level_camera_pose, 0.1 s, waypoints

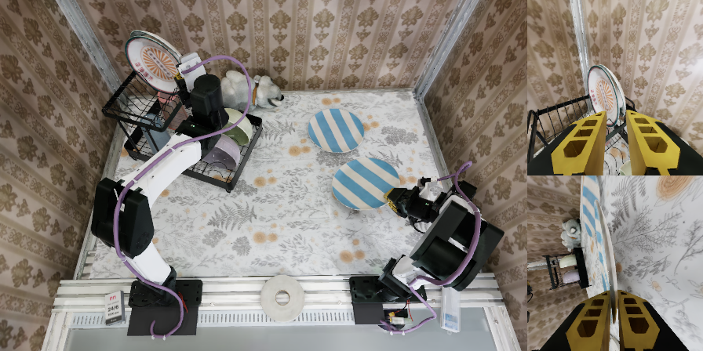R 344 868 415, -57 55 60, 44 83 -35, 5. L -218 584 646, -50 2 86, 86 -7 50, 23. Camera 948, -3 87 50, 100 3 0
R586717354443555560544583465005 L446646411450502586586493550023

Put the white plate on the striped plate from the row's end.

R584714353437548561533588465000 L445655415449511585586499551022
